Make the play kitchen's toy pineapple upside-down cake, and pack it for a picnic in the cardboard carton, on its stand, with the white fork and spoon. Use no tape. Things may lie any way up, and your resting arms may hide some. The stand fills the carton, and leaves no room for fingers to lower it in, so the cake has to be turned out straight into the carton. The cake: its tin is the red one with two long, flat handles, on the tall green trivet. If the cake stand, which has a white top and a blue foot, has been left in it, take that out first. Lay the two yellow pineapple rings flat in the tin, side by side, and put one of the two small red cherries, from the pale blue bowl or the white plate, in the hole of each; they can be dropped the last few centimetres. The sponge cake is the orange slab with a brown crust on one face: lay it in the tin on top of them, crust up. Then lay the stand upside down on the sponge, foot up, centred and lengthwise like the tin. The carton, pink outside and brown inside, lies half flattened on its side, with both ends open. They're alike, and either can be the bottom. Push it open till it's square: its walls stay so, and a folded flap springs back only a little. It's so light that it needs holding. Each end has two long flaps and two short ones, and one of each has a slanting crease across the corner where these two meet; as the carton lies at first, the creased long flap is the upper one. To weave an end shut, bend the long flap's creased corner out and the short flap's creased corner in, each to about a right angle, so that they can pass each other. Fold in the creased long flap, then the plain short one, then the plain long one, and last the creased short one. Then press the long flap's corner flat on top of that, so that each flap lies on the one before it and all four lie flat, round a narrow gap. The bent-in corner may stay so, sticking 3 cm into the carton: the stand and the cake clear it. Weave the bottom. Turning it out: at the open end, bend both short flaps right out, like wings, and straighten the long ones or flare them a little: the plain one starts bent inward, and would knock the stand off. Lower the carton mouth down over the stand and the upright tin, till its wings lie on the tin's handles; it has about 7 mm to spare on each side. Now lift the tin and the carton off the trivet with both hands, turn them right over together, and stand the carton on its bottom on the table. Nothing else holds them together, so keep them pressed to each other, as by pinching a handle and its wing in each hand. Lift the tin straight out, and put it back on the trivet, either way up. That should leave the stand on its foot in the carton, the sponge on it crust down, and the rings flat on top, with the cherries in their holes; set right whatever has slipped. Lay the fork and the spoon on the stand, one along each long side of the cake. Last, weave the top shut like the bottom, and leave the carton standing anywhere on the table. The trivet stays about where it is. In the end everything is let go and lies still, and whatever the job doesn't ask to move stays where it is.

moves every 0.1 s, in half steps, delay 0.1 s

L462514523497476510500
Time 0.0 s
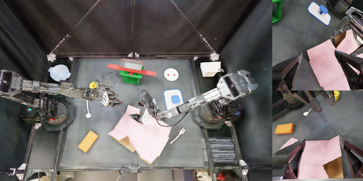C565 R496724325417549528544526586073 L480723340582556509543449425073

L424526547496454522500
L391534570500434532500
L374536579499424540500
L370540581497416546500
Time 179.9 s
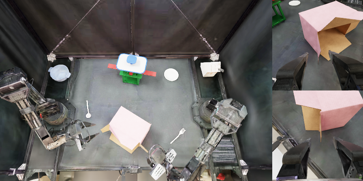C565 R518726269446566552568498573046 L450727300582542539543498410045

R500502506506500500500 L500508498
R500502506506500500500 L500508498
R500502504506500500500 L500508498
R500502504506500500500 L500508498
R500504506506500500500 L500508498
R500504506506500500500 L500508498
R500502506506500500500 L500508498
R500502504 L500508498
R500502504 L500508498
R500502504 L500508498
R500502506 L500508498
R500504506506500500500 L500508498
R500502504 L500508498
R500502504 L500508498
R500502504 L500508498
L500508498
L500508498
L500508498
L500508498
L500508498
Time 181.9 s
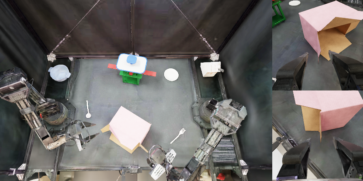C565 R518727269446565553568497573046 L450727300582542539543498410045

L500506498
L500506498
L500506498
R493510510502498500487 L512516505504504502490
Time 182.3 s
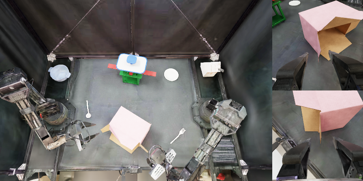C565 R518727270446565554569497573046 L450727300582542539543499410045

R483520519500498500487 L525524512504506502490
R478526524500498498489 L531528516502506502488
R478526528502502498495 L529526516502506502493
R482524525 L525524514
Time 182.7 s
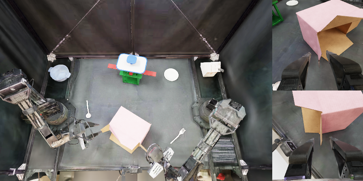C565 R515729272445565553568497574031 L454730302583542536540500408032

R489518517 L517516509
R491514511 L514514507
R493514514 L514512505
R493514514 L514514507
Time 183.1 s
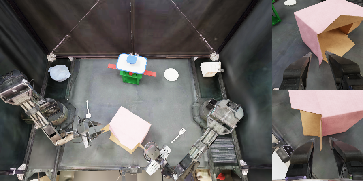C565 R513732274446564554568496573030 L457732303583542535539501408030

R491516513 L514514507
R495510512 L508512505
R497510510 L508510505
R497508508 L510508505
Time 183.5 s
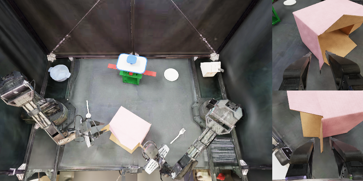C565 R512733275446564554568496573030 L459733304583542535539501408030

R498508506500500500469 L508508505500500500469
R500506506500500500469 L504506502500500500469
R502506506500500500484 L500506500502500500483
R502504506 L498506502
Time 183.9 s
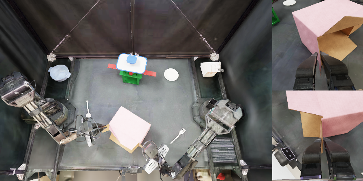C565 R511733275445564554568496574002 L461734304584542535539500408003

R500502506 L498506502
R502504506 L498506502
R502504506 L498506502
R502504506 L498506502
R502504506 L498506502
R500502506 L498506502
R500502506 L498506502
R500502506 L498506500
R500502506 L498506500
R502502506 L498506500
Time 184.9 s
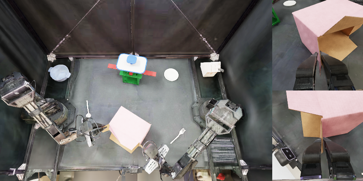C565 R511734275445564553567496574002 L461734304584542535539501408002

R502502506 L498506502
R502502506 L498506502
R500494506 L498498500
R502486506 L498490500
R504462506 L500464502
R506434504 L504436500
R513414515506494494498 L512420507504498494498
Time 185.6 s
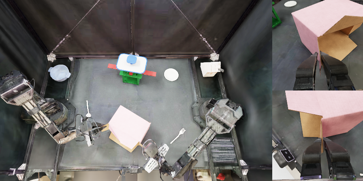C565 R511731277445564554568495573002 L460731305583542536538503408002

R520410528513490491498 L515414515511496489498
R527428548525486484498 L518432527525496482498
R529446564536484481498 L517450537536496477498
R531454576544482477498 L519458545544498475498
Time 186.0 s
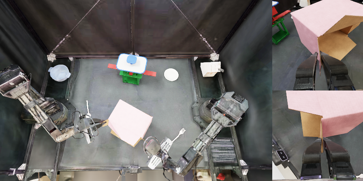C565 R515719283446561558562482577002 L462719309585532541540510409002

R528456580546482477498 L516460551550500476498
R526448586548484477498 L516452555552500478498
R526442588548486479498 L514446559554500480498
R523436590547486481498 L514440561553500484498
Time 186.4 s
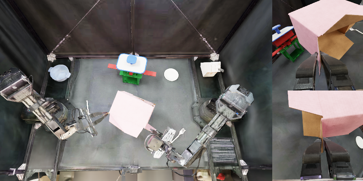C565 R520711297447551568547451574002 L465712319588507548543531415002

R523434592547486481498 L513436563553500486498
R519432594547488483498 L511434565553500490498
R517430594547488485498 L509434567553502492498
R513432593543490487498 L507434567548502496498
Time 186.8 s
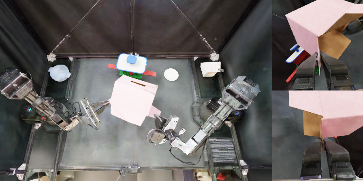C565 R524701313446537576532426559002 L467701331587486547547554430002

R511434591541490489498 L505436565546502497498
R510442585539490491498 L505442563544502499498
R508448581537492491498 L503448562542502501498
R507452575533492492498 L504452558538502501498
